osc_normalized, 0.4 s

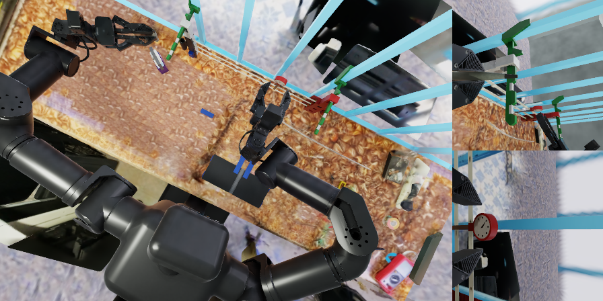R 556 -18 234, 90 8 -42, 8 -100 -2, 60. L 482 428 265, 56 -81 -21, -83 -51 -22, 12. Camera 295 32 996, -1 -1 -100, 52 -86 0

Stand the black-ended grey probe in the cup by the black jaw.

[-0.013, 0.001, 0.008, 0.000, 0.000, 0.000, -0.17, 0.103, -0.077, 0.046, -0.161, 0.040, 0.022, 1.00]
